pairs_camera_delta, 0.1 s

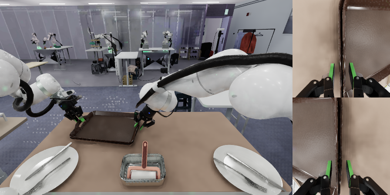R -48 178 835, -49 75 45, 86 50 9, 34. L -434 153 892, 50 81 29, 85 -40 -34, 34. Camera 573, -1 -90 -44

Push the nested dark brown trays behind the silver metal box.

R: position x=-3 y=+1 z=+2 rotation rx=+0.0 ry=+0.0 rz=+0.1 grip=-3 | L: position x=+2 y=+3 z=+1 rotation rx=+0.1 ry=-0.1 rz=-0.1 grip=-3
